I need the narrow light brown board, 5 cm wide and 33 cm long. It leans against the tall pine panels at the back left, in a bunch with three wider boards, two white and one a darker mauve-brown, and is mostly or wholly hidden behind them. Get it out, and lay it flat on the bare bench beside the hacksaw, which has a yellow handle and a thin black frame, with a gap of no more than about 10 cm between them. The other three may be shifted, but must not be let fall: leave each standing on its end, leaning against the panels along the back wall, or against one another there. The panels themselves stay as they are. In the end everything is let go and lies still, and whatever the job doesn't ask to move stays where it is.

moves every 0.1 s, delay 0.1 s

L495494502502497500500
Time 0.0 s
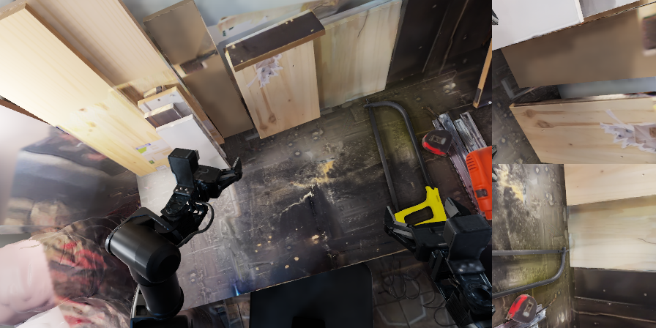C573 R557661267490557581599499513107e571657154 L450662298519558579598497478107e420658191

L491488503504495500500
L483477507507491500500
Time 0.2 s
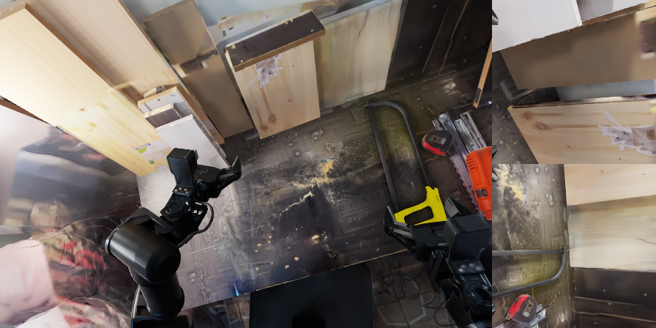C573 R557661267490557581599499513107e571657154 L448660299517556581598498481107e421659190

L476470510509488501500e498499502
L473464513510487501500e495497508
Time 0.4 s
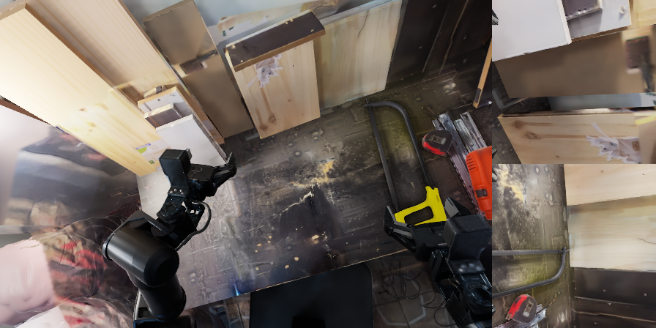C573 R557661267490557581599499513107e571657154 L444654301509551586599499490107e421659191

L470462516509487501500
L472459518509487500500
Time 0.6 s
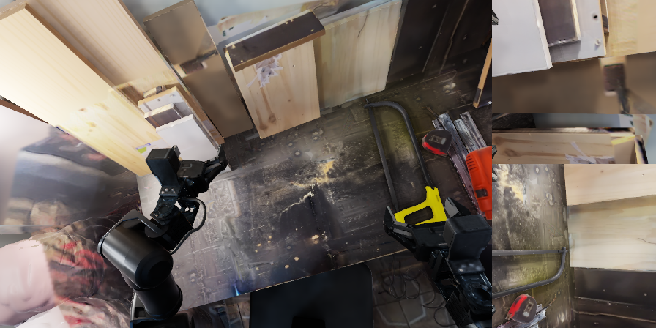C573 R557661267490557581599499513107e571657154 L437647304500546589600501500107e422658193

L472458520509488500500e498494524
L472459521508489501500e492491527
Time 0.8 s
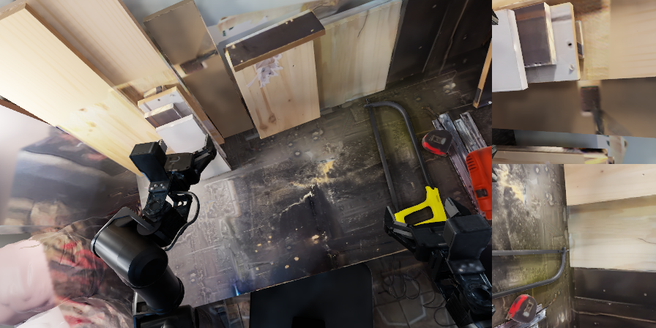C573 R557661267490557581599499513107e571657154 L433639307492540591600500508107e422658198

L469461521507488501500
L472461521507488501500
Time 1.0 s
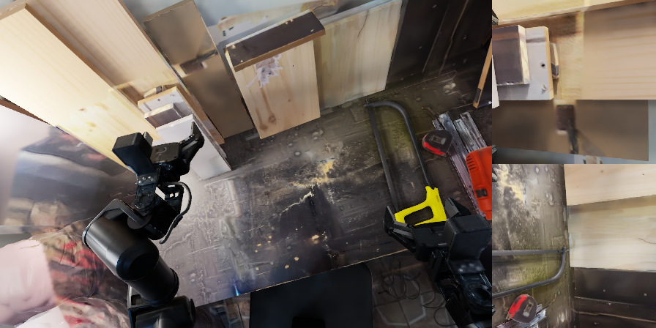C573 R557661267490557581599499513107e571657154 L426632312484536592599501517107e422656204

L471461522506488501500e493485531
L484476514503494500500e491489519
